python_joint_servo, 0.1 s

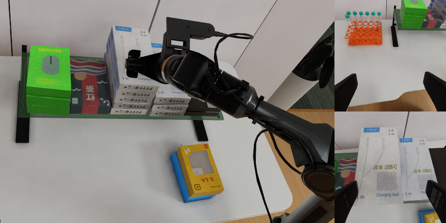R joints 46 99 -93 -43 64 66, 389 -79 316, 72 -7 -69, -11 -99 -1, 100. L joints -6 1 -28 -1 65 -2, 101 293 267, 84 -13 -53, -12 -99 6, 100. Camera -110 200 859, 52 -38 -76, -25 -92 29
right.servo_j([0.800, 1.734, -1.623, -0.743, 1.120, 1.147])
right.gripper.move(0.100)
left.servo_j([-0.104, 0.026, -0.490, -0.024, 1.134, -0.026])
left.gripper.move(0.100)

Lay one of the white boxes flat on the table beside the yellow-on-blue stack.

right.servo_j([0.845, 1.824, -1.696, -0.768, 1.142, 1.154])
